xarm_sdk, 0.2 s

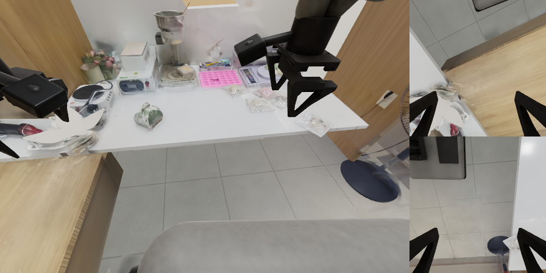R 350 -103 241, 0 0 -100, 100 2 0, 90. L 275 344 225, -1 0 -100, -95 33 1, 89. Base. Camera 67 59 427, 69 -1 -72, -2 -100 0
right.set_servo_cartesian([349.5, -103.2, 241.2, 179.8, 0.0, 91.3])
right.set_gripper_position(846)
left.set_servo_cartesian([275.3, 344.2, 224.5, 179.5, -0.1, -109.1])
left.set_gripper_position(841)
base.move(0.0, 0.0, 0.0)

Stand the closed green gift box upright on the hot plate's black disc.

right.set_servo_cartesian([349.6, -103.2, 241.4, 179.8, -0.1, 91.4])
right.set_gripper_position(837)
left.set_servo_cartesian([275.2, 344.3, 224.3, 179.5, -0.1, -109.0])
base.move(10.3, -1.1, 0.0)
